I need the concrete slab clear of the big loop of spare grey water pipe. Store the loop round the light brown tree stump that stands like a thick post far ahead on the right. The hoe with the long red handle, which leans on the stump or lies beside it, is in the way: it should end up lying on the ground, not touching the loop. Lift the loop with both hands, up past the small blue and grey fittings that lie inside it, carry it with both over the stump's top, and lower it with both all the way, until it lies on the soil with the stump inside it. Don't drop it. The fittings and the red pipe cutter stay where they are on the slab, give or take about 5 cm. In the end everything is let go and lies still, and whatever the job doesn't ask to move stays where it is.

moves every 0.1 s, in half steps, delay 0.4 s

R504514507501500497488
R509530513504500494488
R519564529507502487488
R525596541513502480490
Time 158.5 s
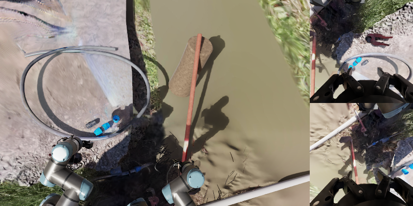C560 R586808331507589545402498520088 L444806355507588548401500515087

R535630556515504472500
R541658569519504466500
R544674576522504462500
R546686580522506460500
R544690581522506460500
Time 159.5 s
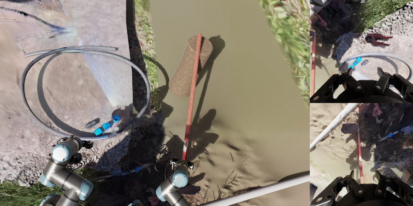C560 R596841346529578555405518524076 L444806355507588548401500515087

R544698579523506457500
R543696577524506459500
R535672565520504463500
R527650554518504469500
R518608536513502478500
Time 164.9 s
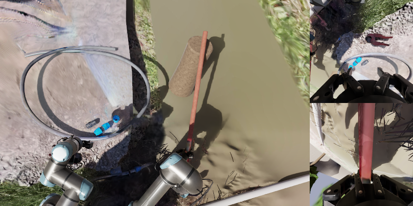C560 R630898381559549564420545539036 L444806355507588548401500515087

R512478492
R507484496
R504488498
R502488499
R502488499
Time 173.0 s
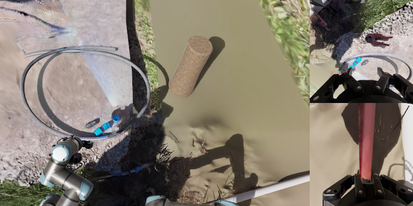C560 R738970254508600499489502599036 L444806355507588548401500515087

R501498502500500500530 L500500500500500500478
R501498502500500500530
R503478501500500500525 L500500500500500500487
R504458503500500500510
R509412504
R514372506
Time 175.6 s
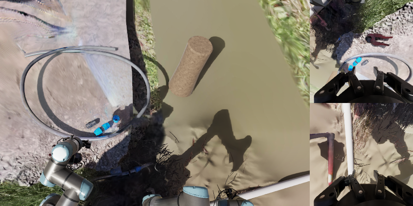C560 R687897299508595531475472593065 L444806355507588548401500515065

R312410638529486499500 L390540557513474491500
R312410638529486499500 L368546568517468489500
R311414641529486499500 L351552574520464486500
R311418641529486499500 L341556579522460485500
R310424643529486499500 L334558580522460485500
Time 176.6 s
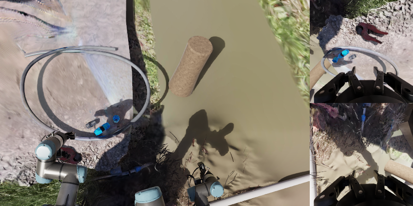C560 R633870342503581558462447576065 L418815370502581559401508492065

R305460652531486500500 L332560579522458485500
R306468654530486501500 L332560579523458484500
R305474655530486501500 L333558581523458484500
R305480657530486501500 L333558581524458486500
R306484659531486500500 L333558581522458487500
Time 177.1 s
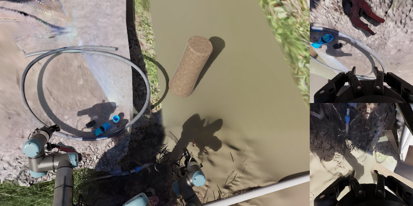C560 R606860364500571570457437564065 L393824382494574567406518472065

R306488659531484500500 L333558581522460487500
R308490658530484498500 L341554576520462486500
R308492658530484498500 L350550572520464486500
R315492650529486499500 L378542560517472489500
R323494643529488499500 L401534549513476491500
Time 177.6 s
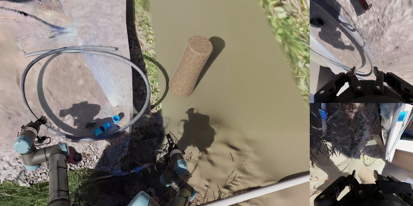C560 R578856388495560580452428551065 L368832395484566573416529455065

R351496619524490499500 L434522533508484494500
R378498596520492499500 L459514520505490497500
R416500564513494500500 L478508509504494498500
R448502539507496501500 L489504505
R470504521 L495502503
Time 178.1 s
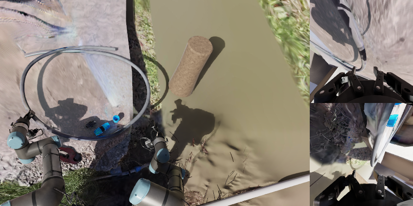C560 R548854413489545588448421534065 L346840405475560576427539444065

R485504510
R493504504
R496504500
R497504499
R497504499
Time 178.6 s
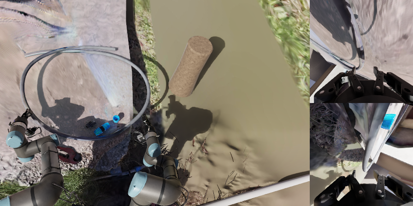C560 R538854421486540591447420528065 L344841407473559576429541443065

R497504499
R497504499
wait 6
R499502512 L498506510
R498504523 L496512520
R494512552 L491528545497502499500
R491518576 L489540568
R488528593 L483552582
R486534603 L480560590
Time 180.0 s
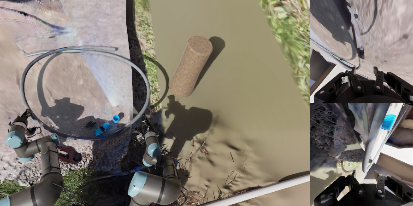C560 R538854422486541590447420528065 L343841407473559576429541443065

R485534597 L479558584
R487532587 L481554574
R488528571 L484546562
R491524558 L486538549
R493518539 L491526536
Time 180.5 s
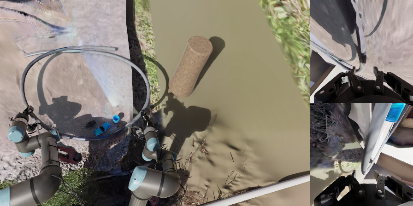C560 R536857432486540590447420528065 L341847416474560575429540443065

R495512527 L494518523
R496506515 L497510513
R497502508 L499506507
R500500504 L500502504
R499500503
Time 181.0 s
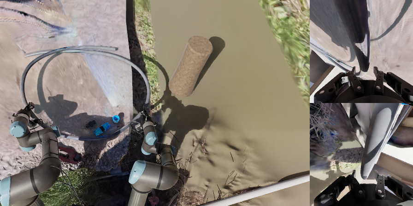C560 R535862443486540590447420528065 L339853425474560575429540443065

hold
hold
R500500500498500501460 L501500502500500500460
R500500500498500501460 L503500501500500500460
R500498500498500501460 L502500499500500500460
hold
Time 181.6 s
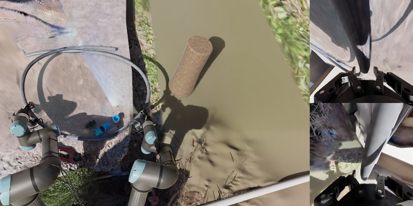C560 R535862444486540590447420528065 L338854426474560575429540443065

R501494502500500500460 L500500500499500498460
R501494502502500499462 L500500500499500498460
R503496501500500500473 L497500499500500500471
R503496501500500500473 L496500497500500500472
R503488501500500500473 L496492497500500500472
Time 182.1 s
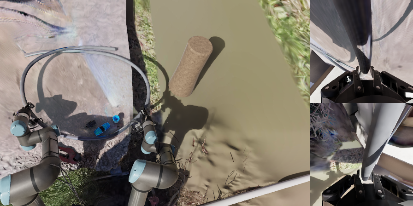C560 R534862444486541590448420528028 L339854427474560576428541443029

R503480501 L496484497
R503458501 L496462497
R503438501 L496442497
R503410501 L497414499
R503390501 L497392499
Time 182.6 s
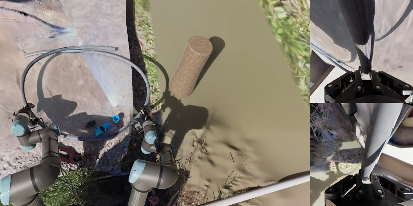C560 R534862444486541590448420529028 L339854427474560576428541443028

R504366500 L500368500
R506348499 L500350500
R516336492504504500490 L512340505503502501490
R527330487506506499490 L521334512504504500490
R549336473513508498490 L541340524510506502490
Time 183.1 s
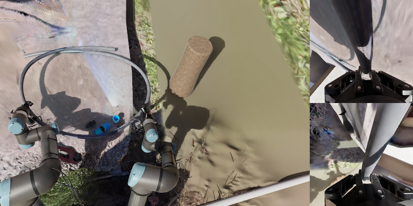C560 R534854444486542590448420529028 L339846426475561575428541443028

R569344464515512499490 L560350535514510502490
R587368455520514499490 L576370545518514500490
R595388448520516499490 L587390553521516501490
R591412450520516499490 L584412552520516499490
R585428456518516500490 L579426548518514500490
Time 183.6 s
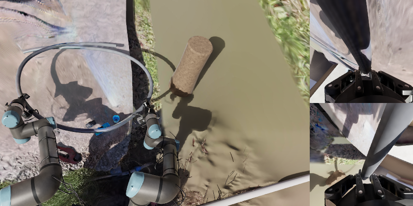C560 R537831443487540591448419528028 L341823428476559577428541445028

R569446464515512499490 L564442540516510501490
R555458471512510501490 L551454531512508501490
R538472481509506500490 L532468520509506500490
R525480488506504499490 L519478511505504502490
R514486493 L509484504
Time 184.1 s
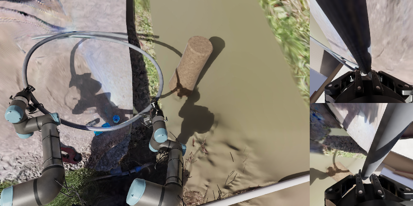C560 R550815436495531595450417524028 L354808436482552584424546455028

R509490496 L504488503
R505490497 L500490500
R505492497 L500492500
R504492498 L497492499
R504492498 L497494499
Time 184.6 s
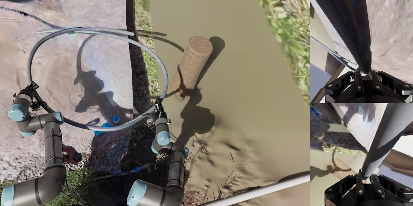C560 R555812433497528596451416523028 L359805439484549586422547459028

R504492498 L497494499
R504492498 L497494499
R504492498 L497494499
R504492498 L497494499
R504492498 L497494499
R504492498 L497494499
R504492498 L497494499
R514490493503502501490 L508488503503500501490
R522486487504504500490 L517482507504502500490
R542478477510508502490 L538468519510506502490
R557472467514510502490 L555456526514508502490
R580464458519514502490 L581438538520512504490
R598460449523516502490 L602424548524514504490
R614456441526520503490 L622410558527518505490
R627454437529522504490 L638400566530520505490
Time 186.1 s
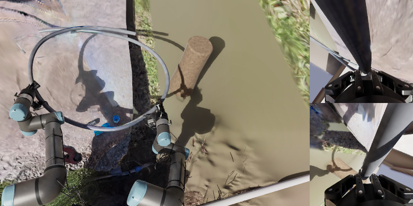C560 R557811432498526597452415522028 L361803440485548587422548460027

R634456438530522503490 L651396570530520505490
R640458440529522504490 L661398572530522505490
R648464447526520503490 L667408571527520505490
R650468452524520504490 L673416570524520504490
R657478460521518503490 L679428568520518504490
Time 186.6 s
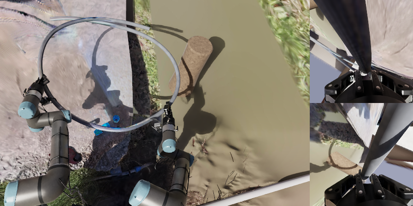C560 R573806424508513599455412515028 L379791449493536593417550474027

R661484465517518503490 L684436565517516503490
R666490471514516502490 L687448561514514502490
R671492475512514501490 L689456558512512501490
R676496477508514503490 L693468556508512503490
R678500481505512502490 L696476552505510502490
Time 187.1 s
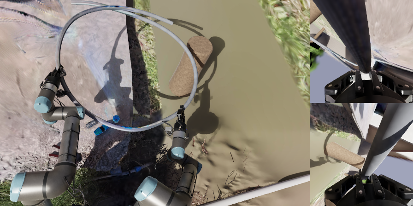C560 R595801417518501598459409509028 L405778460502524597414551490027

R682504484504512503490 L698482552504510503490
R683506485503510501490 L697488550504510503490
R683508487501510502490 L698492549501508502490
R683510487501510502490 L698494549501508502490
R682510488501510502490 L698494549501508502490
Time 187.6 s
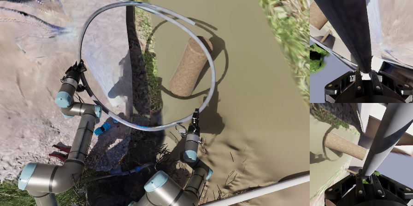C560 R621801414524497597460408507028 L434773468509519598413550498027

R682510488501510502490 L698494549501508502490
R682508488501510502490 L698494549501508502490
R680508489501510502490 L698494549501508502490
R680508489500510500490 L698494547501508502490
R680508489500510500490 L698494547501510502490
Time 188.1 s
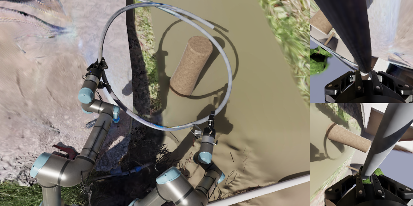C560 R645802413529497596462408509028 L461773475513519597413549502027

R678508490500510500490 L698494547501510502490
R678508490501510502490 L698494549501510502490
R678512490501510502490 L699498546501508502490
R678516490501508502490 L699500546501508502490
R677536492499508503490 L694522540499506503490
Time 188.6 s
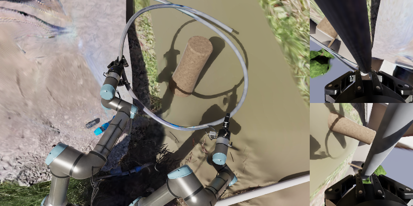C560 R671804412533497594463408510028 L491772483517519597413548506027

R675554493496506502490 L690542535497506504490
R661588496495502503490 L667582522496502504490
R647618499493500504490 L646614510493500504490
R622646502490496503490 L612646496491496504490
R600666504488494504490 L583668483489494505490
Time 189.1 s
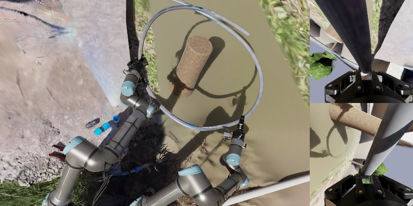C560 R698807411538497593465407512028 L522773490521519596412547510027

R581680506488492504490 L560684477488492504490
R569688508487492504490 L546694471488490504490
R563692509487490504490 L538698468488490504490
R559694511487490504490 L534700465487488504490
R557696512487490504490 L531700464487488504490
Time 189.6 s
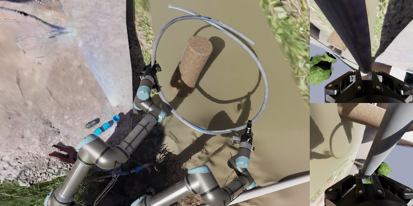C560 R720827411537503593467407516028 L543793491520524595411545507027

R558696514487490504490 L531700464487488504490
R555696513487490504490 L531700467487490504490
R553696512487490504490 L531702469487490506490
R547696510486492503490 L529702472487492504490
R542696508486492503490 L524704477487492504490
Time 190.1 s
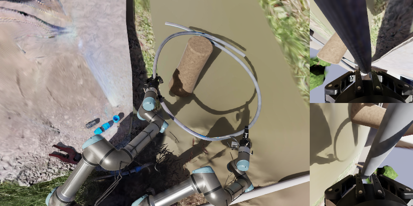C560 R729857413532510594468407521028 L549823486514531594410544499027

R533694504486494503490 L518706482485494505490
R525692501484494504490 L514706488484494504490
R517682498483496502490 L510698493484496504490
R512674496483498502490 L505692497484496504490
R506652495485498501490 L503670501486498503490
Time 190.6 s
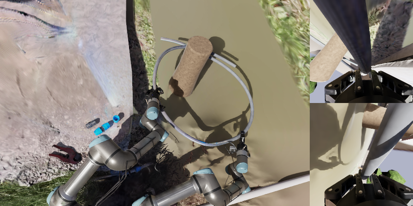C560 R735883415528517595469408525028 L553850482510537592409541493027

R504634496487498502490 L504650503487498502490
R503604496489498501490 L502618504490500503490
R503582496491500500490 L502594504492500502490
R501554497 L501562502
R501532497 L501538502
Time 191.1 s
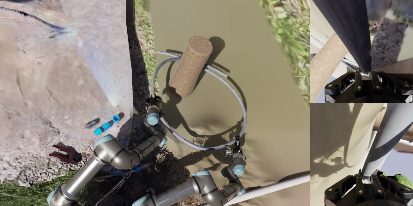C560 R738910415525525593471410532028 L555879481507545589409539487027

R500516500 L501520502
R500506500 L498508501
L498504501
hold
hold
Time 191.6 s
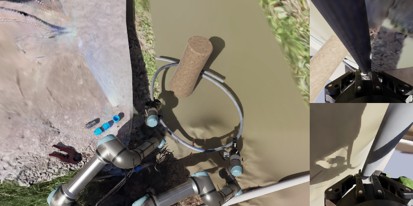C560 R738922414525530592471411536028 L555892481506548587408537486027

R501506502 L498508501
R501514502 L498514501
R501528502498498501490 L498530501498500501490
R500540500 L500542500496500502490
R500544500 L500546500
R500546500496498502490 L499546503496498500490
R500542500 L499542503
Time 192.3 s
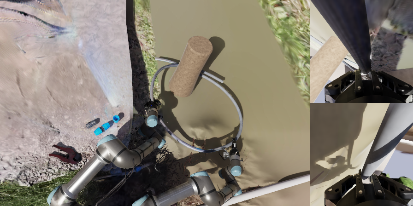C560 R738924414525530592471412537028 L555894481506549587408537486027

R500538500 L499538503496498500490
R500536500 L500536500
R499536498496500502490 L500536500
R499534498 L500534500496500502490
R499532498 L500532500
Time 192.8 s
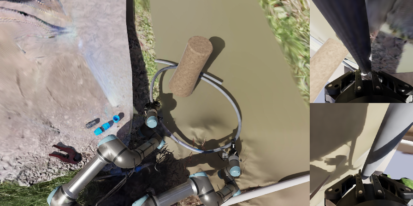C560 R738930414524531592471412538028 L555901481506550586408537485028

R500524500 L500524500
R500518500 L500516500
R500512500 L500510500
R500508500 L500506500
R500506500
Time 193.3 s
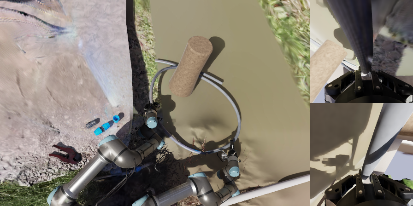C560 R738935414524533591471412539028 L555906481505552585408536484028

hold
hold
hold
hold
R499506498499500503490 L500496500499500503490
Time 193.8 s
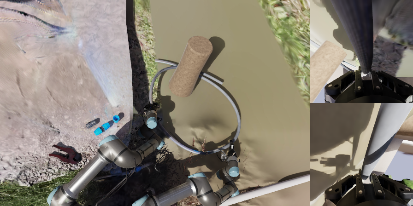C560 R738936414524533591471413539028 L555907481505552585408536484028

R497510499497500504490 L501496502
R497518499496498506490 L503492501496500506490
R497526499495498507490 L503488501495498507490
R496530500494498510490 L504488500495498507490
R500500500500500500490 L500500500500500500490
R500500500 L500500500500500500490
R500496500
R502486499
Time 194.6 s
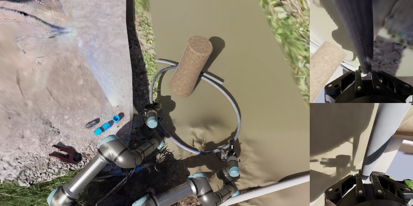C560 R738937414523534591472412540028 L555906482504554584407533483028

R500488500
R500488500
R500488500
R500488500
R501488502
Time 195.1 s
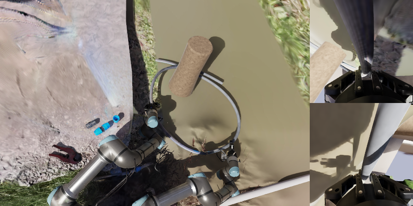C560 R738937414523534591472413540028 L556906482503554584407533483028

R503490501
R503490501
R503490501
R501488502500500500531 L500498500500500500533
R499486503500500500531 L500498500500500500533
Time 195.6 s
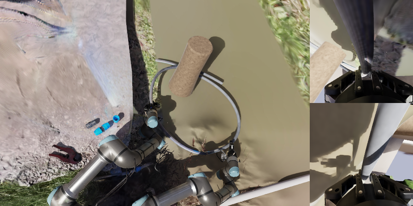C560 R738937414523534591473413540028 L555907482504554584407533483028

R498484505500500500531 L500498500500500500533
R498482505500500500531 L500498500500500500533
R496478496500500500525 L500492491500500500530
R496476484500500500510 L500486482500500500516
R490466458 L498472461
R486458436 L498458443
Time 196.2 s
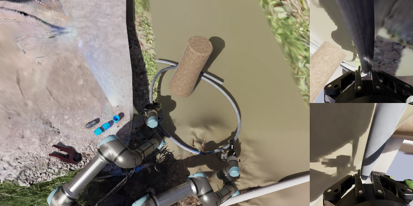C560 R738936415523534591473413540048 L555907481504554584407533483045

R482438415 L501436426
R478418402 L502418414
R480394405 L507396416
R481376411 L511380423
R485372425 L515378435
